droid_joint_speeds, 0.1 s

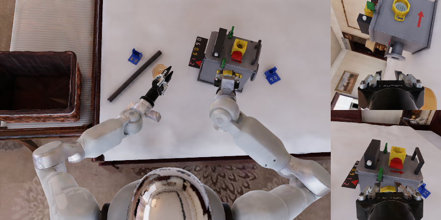R joints -35 43 -13 119 86 -32 77, 555 -253 227, 78 -21 -59, -18 -98 11, 36. L joints 26 -59 49 -76 20 7 -31, 610 -29 117, 83 -56 -4, -20 -23 -95, 35. Camera 51 11 1278, 31 -1 -95, 0 -100 1

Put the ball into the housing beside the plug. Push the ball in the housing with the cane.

[0.36, -0.21, -0.56, -0.09, 0.04, 0.11, -0.42, 0.65, 0.10, 0.12, -0.17, -0.14, -0.34, -0.11, 0.12, 0.65]
